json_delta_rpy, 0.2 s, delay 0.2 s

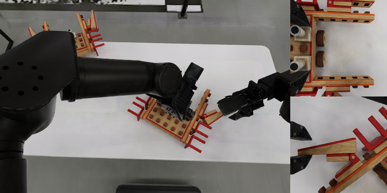R 436 -260 65, 1 0 -100, 92 40 1, 33. L 430 -24 90, 16 -8 -98, -49 -87 -1, 94. Camera 213 86 740, 39 1 -92, 2 -100 0

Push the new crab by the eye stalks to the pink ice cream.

{"right": {"position": {"x": -11.1, "y": -0.1, "z": -0.1}, "rotation": {"roll": 0.3, "pitch": -0.1, "yaw": -6.2}, "grip": 0.33}, "left": {"grip": 0.52}}
